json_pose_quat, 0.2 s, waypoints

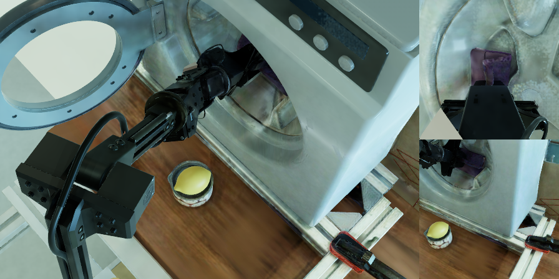R 389 134 166, 84 11 -53, 53 -6 84, 9. Camera 27 -174 895, 29 32 -90, 75 -67 0
{"arm": {"position": [0.389, 0.134, 0.166], "rotation": [0.298, 0.617, 0.619, 0.384], "gripper": 0.009}}

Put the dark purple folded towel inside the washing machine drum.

{"arm": {"gripper": 0.000}}
